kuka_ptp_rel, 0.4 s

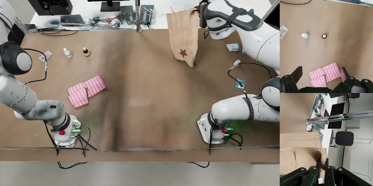R joints 15 -22 6 -136 67 175 -158, 591 -376 502, 83 36 -43, 40 17 90, 12. L joints 0 2 -6 -83 -1 89 -13, 574 470 500, 6 -3 -100, 11 -99 4, 88. Camera -267 -25 1099, 43 1 -90, -1 -100 -2

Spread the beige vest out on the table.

R: PTP_REL {A1 6.65, A2 -0.31, A3 -1.60, A4 -3.75, A5 -3.61, A6 3.39, A7 3.90}
R: GRIP(0.1)
